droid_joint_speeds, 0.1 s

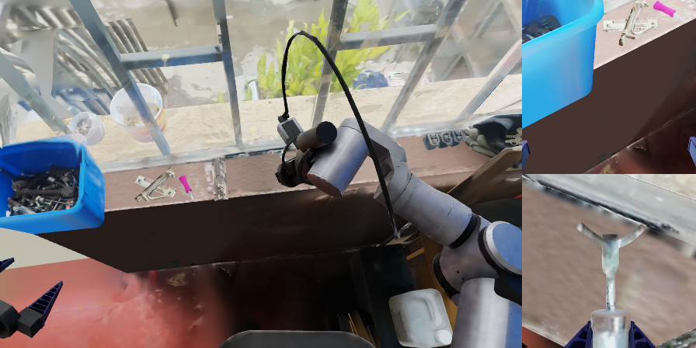R joints -74 -42 52 -87 -66 75 -63, 501 -61 41, 35 27 -89, 51 -86 -6, 23. L joints 66 51 69 -131 125 52 136, 244 413 180, 74 -31 -59, -39 -92 -1, 103. Camera 151 0 850, 39 2 -92, 0 -100 -2

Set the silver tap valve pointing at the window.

[-0.29, 0.49, 0.15, 0.31, 0.26, 0.34, 0.89, 1.00, 0.00, 0.00, 0.00, 0.00, 0.00, 0.00, 0.00, 0.00]
